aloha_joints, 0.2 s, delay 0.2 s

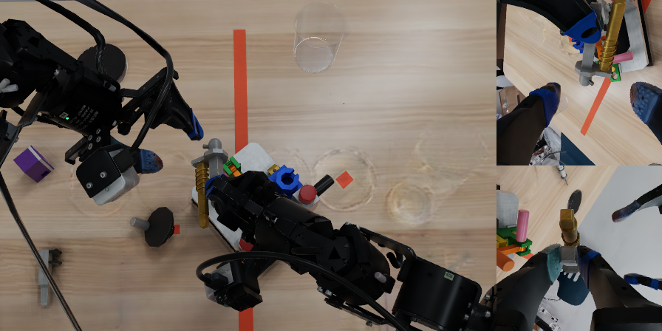R joints 35 39 -70 107 -50 30 -9, 302 27 189, 55 64 -54, 22 51 83, 12. L joints -69 -33 70 56 62 -30 -80, 339 65 221, -17 -66 -74, -30 75 -60, 59. Camera 129 -4 816, 30 -1 -95, -4 -100 0
[-1.197, -0.576, 1.225, 0.974, 1.074, -0.517, -1.404, 0.62, 0.606, 0.675, -1.216, 1.866, -0.865, 0.517, -0.161, 0.13]

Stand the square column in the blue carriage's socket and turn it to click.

[-1.056, -0.738, 1.124, 1.063, 0.909, -0.614, -1.383, 0.74, 0.441, 0.653, -1.101, 1.882, -0.727, 0.424, -0.346, 0.00]
